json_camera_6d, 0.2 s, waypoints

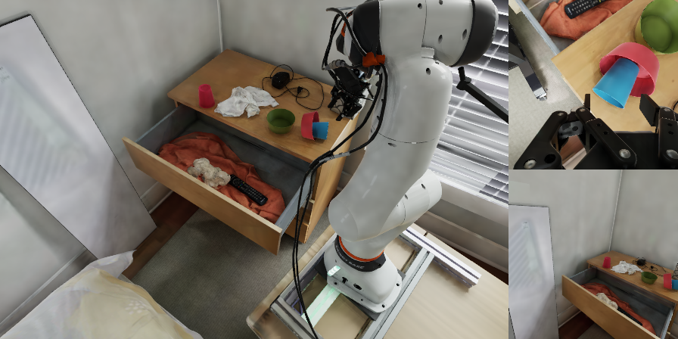R 300 -213 1110, -38 60 71, -33 -80 50, 65. Camera 888, 0 -62 -78
{"arm": {"position": [0.300, -0.213, 1.110], "rotation": [-0.867, 0.043, -0.496, -0.326, -0.801, 0.501], "gripper": 0.065}}

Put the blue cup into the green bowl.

{"arm": {"position": [0.321, -0.200, 1.137], "rotation": [-0.833, -0.309, -0.460, 0.000, -0.830, 0.557], "gripper": 0.077}}
